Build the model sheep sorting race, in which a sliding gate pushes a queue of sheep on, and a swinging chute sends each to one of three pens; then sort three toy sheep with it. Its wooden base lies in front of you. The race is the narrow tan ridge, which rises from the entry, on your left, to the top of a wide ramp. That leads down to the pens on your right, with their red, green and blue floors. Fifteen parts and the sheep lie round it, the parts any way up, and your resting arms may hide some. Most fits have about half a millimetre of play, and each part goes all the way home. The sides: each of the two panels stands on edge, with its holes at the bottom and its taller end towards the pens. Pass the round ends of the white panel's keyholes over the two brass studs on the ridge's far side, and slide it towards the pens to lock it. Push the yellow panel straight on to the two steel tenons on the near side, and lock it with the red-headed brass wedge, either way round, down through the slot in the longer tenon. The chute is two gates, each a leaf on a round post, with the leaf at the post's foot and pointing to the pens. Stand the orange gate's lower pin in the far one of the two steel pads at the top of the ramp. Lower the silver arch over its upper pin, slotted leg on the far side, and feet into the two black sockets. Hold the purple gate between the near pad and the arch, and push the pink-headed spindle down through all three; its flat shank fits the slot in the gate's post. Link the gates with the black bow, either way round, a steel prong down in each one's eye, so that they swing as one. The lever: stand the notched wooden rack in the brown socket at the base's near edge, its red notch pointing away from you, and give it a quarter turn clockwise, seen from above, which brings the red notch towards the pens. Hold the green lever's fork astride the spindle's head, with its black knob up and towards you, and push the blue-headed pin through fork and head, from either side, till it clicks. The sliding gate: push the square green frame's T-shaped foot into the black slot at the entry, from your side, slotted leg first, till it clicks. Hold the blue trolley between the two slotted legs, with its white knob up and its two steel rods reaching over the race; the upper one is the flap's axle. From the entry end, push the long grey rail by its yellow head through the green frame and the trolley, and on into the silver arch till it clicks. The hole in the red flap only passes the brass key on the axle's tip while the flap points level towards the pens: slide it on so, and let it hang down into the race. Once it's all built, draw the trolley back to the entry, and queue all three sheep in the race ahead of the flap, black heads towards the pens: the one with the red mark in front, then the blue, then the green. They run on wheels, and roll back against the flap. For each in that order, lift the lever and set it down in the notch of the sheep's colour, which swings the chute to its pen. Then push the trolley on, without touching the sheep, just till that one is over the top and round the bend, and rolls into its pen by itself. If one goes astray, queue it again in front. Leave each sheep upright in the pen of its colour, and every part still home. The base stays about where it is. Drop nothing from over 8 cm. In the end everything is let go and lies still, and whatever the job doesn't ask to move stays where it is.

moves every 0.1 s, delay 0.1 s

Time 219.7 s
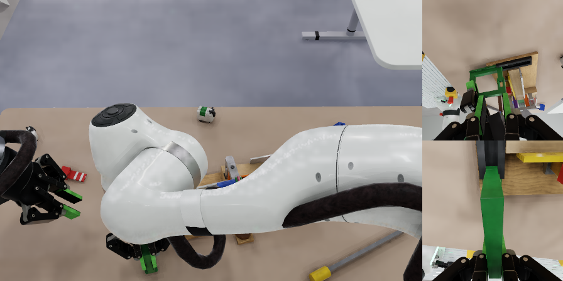C551 R468696323506596474597500522015e570602292 L435671340554584503494500600028e405581223

R499500503
hold
hold
hold
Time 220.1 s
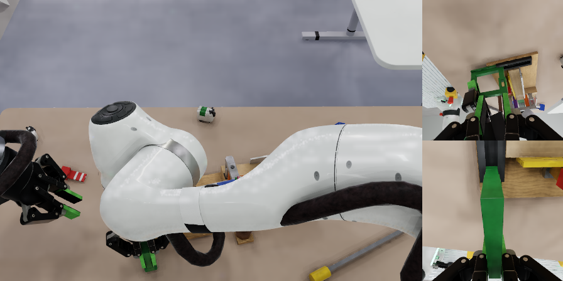C551 R467696324506596474597500522015e569602292 L435671340554584503494500600028e405581223

hold
R499501505
R498501510
R497500513
R497500511501500500490
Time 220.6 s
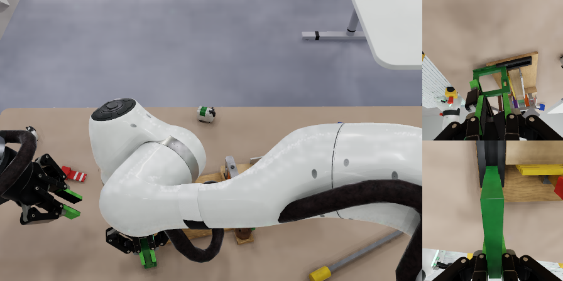C551 R467697327506596474597500523015e568604293 L435671340554584503494500600028e405581223

R498500509
R499500504
R499500505
R499500506
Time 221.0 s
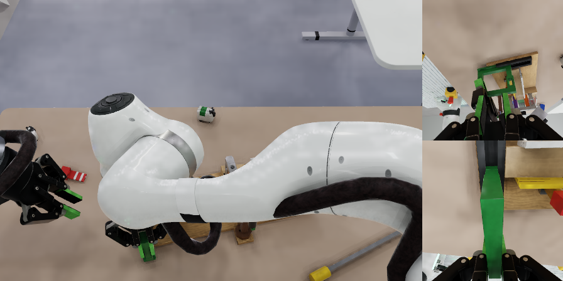C551 R466697329506597475597500522015e567605294 L435671340554584503494500600028e405581223

R498500506
R499500505
R499500504
R499500504
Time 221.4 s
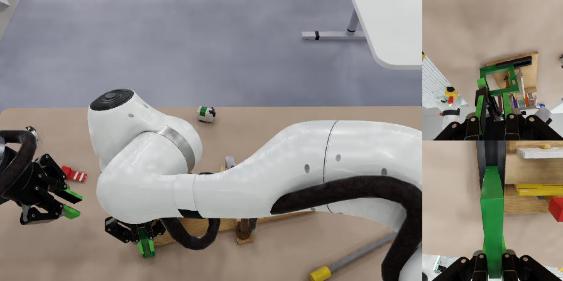C551 R466697331506597475597500522015e567607295 L435671340554584503494500600028e405581223

R499500502
hold
hold
hold
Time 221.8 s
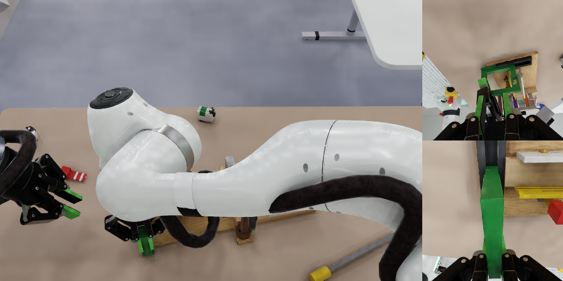C551 R465697332506597475597500523015e566607295 L435671340554584503494500600028e405581223

R499500506
R498500512
R496500516
R496500515
R498500509
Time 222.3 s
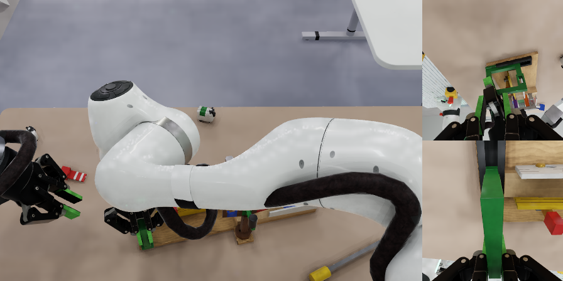C551 R464697337506597475597500522015e565610297 L435671340554584503494500600028e405581223

R499500508
R499500508
R498500510
R498500508
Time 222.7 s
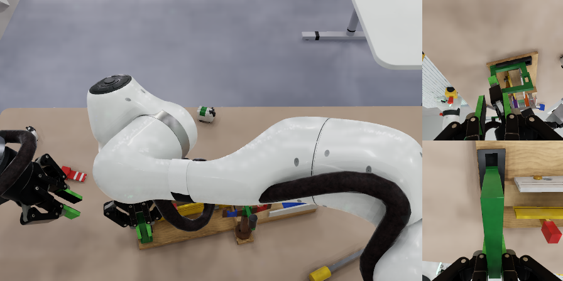C551 R464697340506597475597500522015e563613298 L435671340554584503494500600028e405581223

R499500507
R499500506
R499500506
R499500505
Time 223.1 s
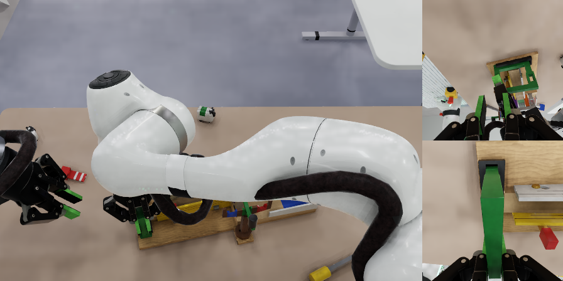C551 R463697343506597475597500522015e562616299 L435671340554584503494500600028e405581223

R500500503
hold
hold
hold
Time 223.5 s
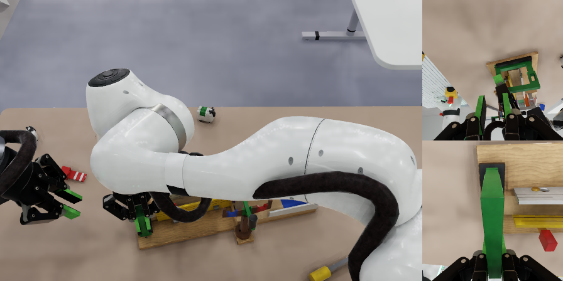C551 R463697343506597475597500523015e561617299 L435671340554584503494500600028e405581223

R500500502
R500500503
R500500503
R500500503
R500501503
R500501503
